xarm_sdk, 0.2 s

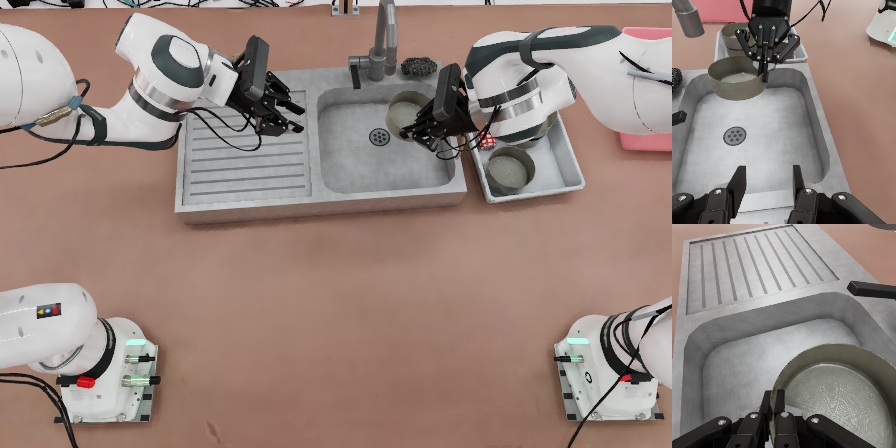R 468 -122 151, 16 71 -68, 98 -22 0, 7. L 449 117 234, -4 -75 -66, -100 4 1, 42. Camera -99 33 1037, 36 1 -93, 0 -100 -1
right.set_servo_cartesian([467.6, -121.5, 150.7, -179.6, -47.1, 76.9])
right.set_gripper_position(71)
left.set_servo_cartesian([448.6, 117.1, 233.5, 179.6, -48.8, -92.2])
left.set_gripper_position(404)

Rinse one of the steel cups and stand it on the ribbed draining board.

right.set_servo_cartesian([480.2, -99.0, 135.7, -180.0, -46.1, 76.2])
right.set_gripper_position(2)
left.set_servo_cartesian([449.4, 108.3, 251.3, 179.9, -50.1, -92.8])
left.set_gripper_position(406)
